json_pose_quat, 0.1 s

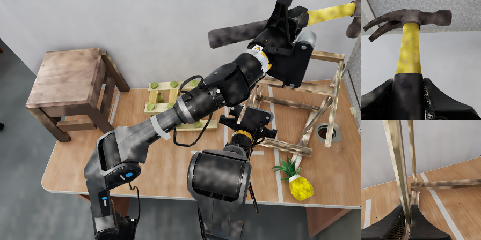R 357 -235 99, 87 -21 -45, -27 -96 -8, 7. L 366 -315 446, 78 -63 -7, -5 5 -100, 32. Camera -118 -200 862, 50 21 -84, 11 -98 -18
{"right": {"position": [0.357, -0.235, 0.099], "rotation": [0.038, 0.839, -0.140, 0.525], "gripper": 0.007}, "left": {"position": [0.366, -0.315, 0.446], "rotation": [0.295, -0.314, 0.661, -0.614], "gripper": 0.032}}

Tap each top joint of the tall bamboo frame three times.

{"right": {"gripper": 0.000}, "left": {"position": [0.364, -0.311, 0.458], "rotation": [0.292, -0.315, 0.654, -0.623], "gripper": 0.000}}
